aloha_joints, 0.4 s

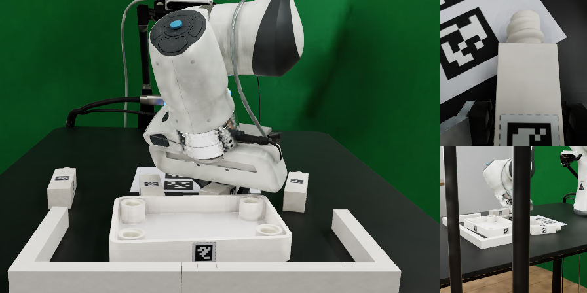R joints -2 31 -1 -131 22 133 54, 401 11 19, -45 31 -84, 56 83 0, 44. Camera 1151 -107 276, -96 14 -24, 13 99 3
[-0.041, 0.542, -0.020, -2.293, 0.377, 2.327, 0.949, 0.55]

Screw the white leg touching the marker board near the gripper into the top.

[-0.036, 0.485, -0.029, -2.315, 0.369, 2.294, 0.964, 0.30]
